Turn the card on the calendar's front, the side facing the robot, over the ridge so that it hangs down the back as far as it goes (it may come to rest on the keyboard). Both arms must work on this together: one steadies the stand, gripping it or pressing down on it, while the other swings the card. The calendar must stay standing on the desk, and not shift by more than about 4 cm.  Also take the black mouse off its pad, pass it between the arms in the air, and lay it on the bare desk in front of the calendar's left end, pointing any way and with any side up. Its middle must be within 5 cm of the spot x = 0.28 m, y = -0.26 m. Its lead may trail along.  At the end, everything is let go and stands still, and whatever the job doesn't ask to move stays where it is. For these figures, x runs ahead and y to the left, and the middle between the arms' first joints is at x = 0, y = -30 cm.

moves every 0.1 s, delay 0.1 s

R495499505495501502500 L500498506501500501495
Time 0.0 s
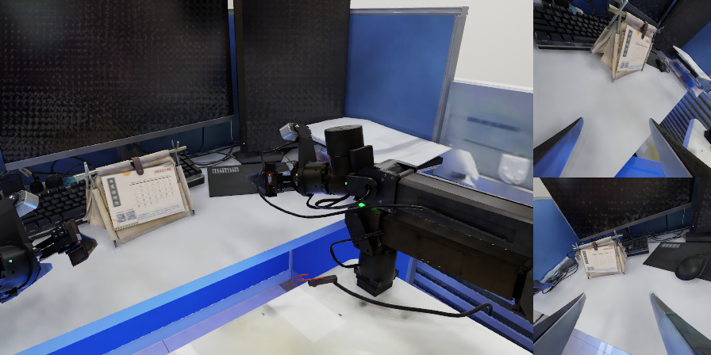C524 R501573422419522554559529575088 L425588378519544588588452505088

R489499509490502503500 L500497511502501501495
R477492520479505509489 L500491526506502503483
R467484530471509513489 L501486537509503505485
R460481537466511516485 L501482544511504506476
R458481539464512517490 L500482545512504507484
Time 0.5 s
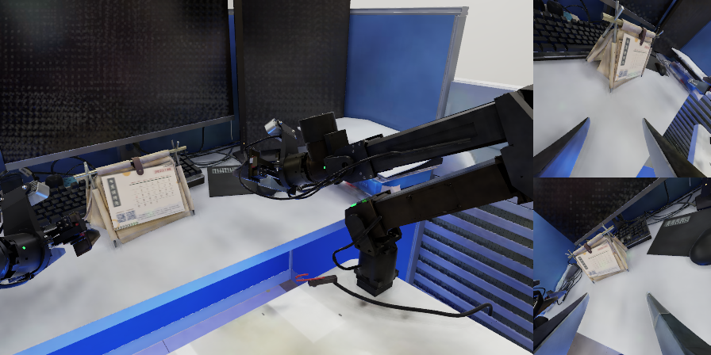C524 R490574430420537548560560553075 L425586390520539590589455500063

R458485538461512517486 L500483545511504507477
R458487536460511517490 L501484544511504507484
R459489534460510516486 L501485537510503506482
R461492532460510515490 L501488530508503505490
R467494526464509512489 L501490521506502504492
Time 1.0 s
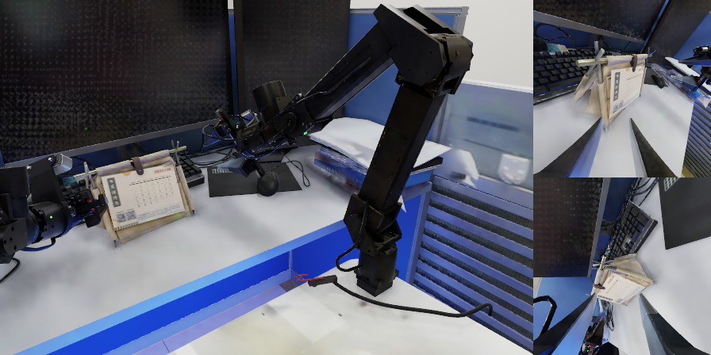C524 R469570448419546536547588494053 L424581409522529593593463490031

R473495522470507510493 L502492513505502503500
R482496515479505507495 L502495506503501502500
R489497509486503505500 L502495503
R496498504493502502500 L502496502
R499498502 L501496502
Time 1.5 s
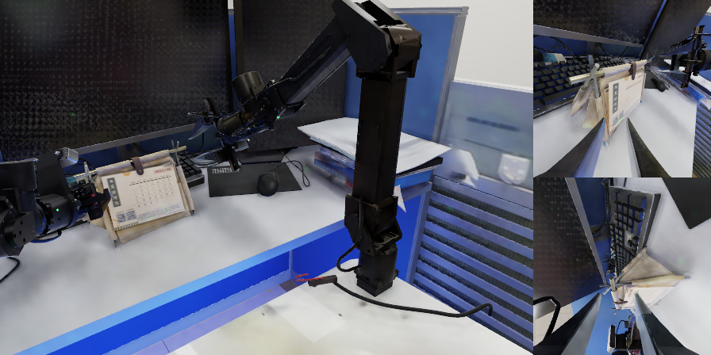C524 R461569454417548528536585463046 L424580412522527594593465488028

R500498501 L501496502
R500498501 L501496502
R500498502 L501497501
R500498502 L500498501
R500498501
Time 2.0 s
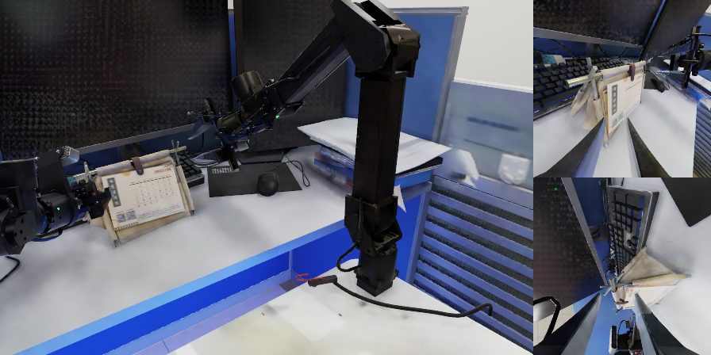C524 R461569454417548528536585462046 L425579412522526594593466488028

hold
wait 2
R495501503500500500494
R490502504500500500494
R482505506500500500487
R477505508501500501489
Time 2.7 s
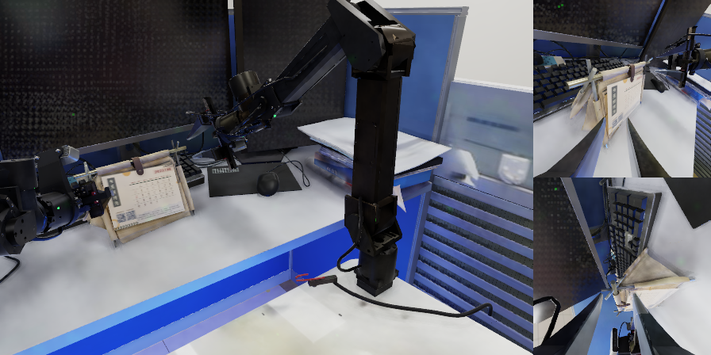C524 R459569456417548528536585461039 L425579413522526594593466488028

R481503506501500501490
R488501505501500501495
R494500503501500501471
R497500502501500500473
R498499501501500500487
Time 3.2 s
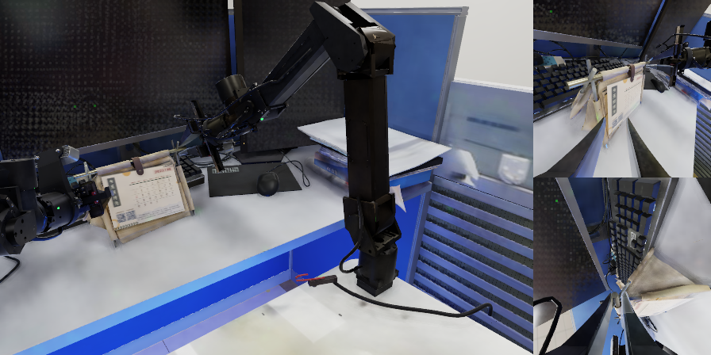C524 R452571457416548527536585462011 L425579413522526594593466488028

R499500500500500500494
R499500500500500500495
R499500500500500500495
L500501503
L500502507500501500500
L499503513
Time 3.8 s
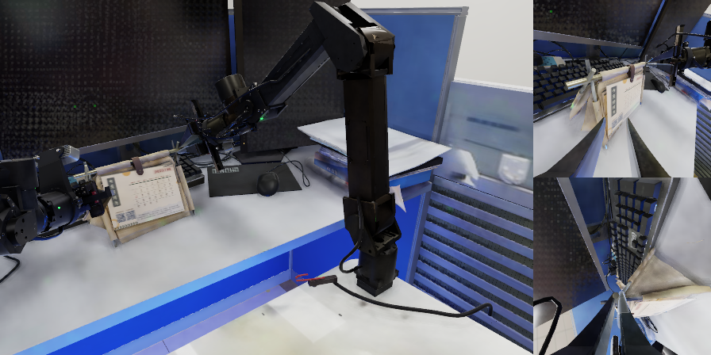C524 R452571457416548527536585462007 L425579413522526594593466487028

L500505516500502500500
L501505515
L501506512
L504503508
L506503505
